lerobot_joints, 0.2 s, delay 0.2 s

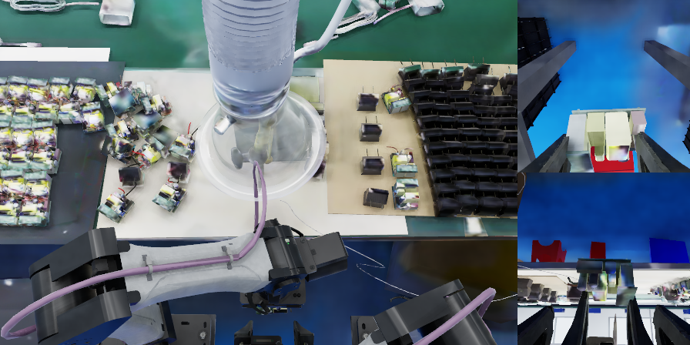R joints 113 103 62 -71 39 -59, 7 21 84, 69 -1 -72, 0 100 -1, 68. L joints -72 82 48 -57 0 -72, 67 25 66, 0 1 -100, 0 -100 -1, 42. Camera -86 44 909, 41 0 -91, 1 -100 0
{"right_j1.pos": 113.4, "right_j2.pos": 102.9, "right_j3.pos": 61.9, "right_j4.pos": -70.6, "right_j5.pos": 39.2, "right_j6.pos": -59.0, "right_grip.pos": 76, "left_j1.pos": -72.2, "left_j2.pos": 81.7, "left_j3.pos": 48.2, "left_j4.pos": -57.4, "left_j5.pos": -0.1, "left_j6.pos": -72.3, "left_grip.pos": 47}

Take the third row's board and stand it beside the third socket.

{"right_j1.pos": 109.6, "right_j2.pos": 103.0, "right_j3.pos": 58.0, "right_j4.pos": -63.5, "right_j5.pos": 40.2, "right_j6.pos": -63.3, "right_grip.pos": 76, "left_j1.pos": -72.2, "left_j2.pos": 81.7, "left_j3.pos": 48.2, "left_j4.pos": -57.4, "left_j5.pos": -0.1, "left_j6.pos": -72.3, "left_grip.pos": 35}
